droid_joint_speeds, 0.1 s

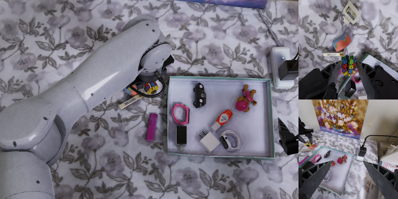R joints 13 26 -45 -132 65 15 -7, 360 -299 205, 80 22 -56, 28 -96 2, 78. L joints 23 -73 -9 -64 -158 12 82, 477 49 85, -1 0 -100, 54 -84 0, 38. Camera 97 40 1091, 32 1 -95, 3 -100 0

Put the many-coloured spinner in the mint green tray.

[0.00, 0.00, 0.00, 0.00, 0.00, 0.00, 0.00, 0.00, -0.22, -0.28, 0.37, 0.24, -0.22, 0.46, -0.22, 1.00]
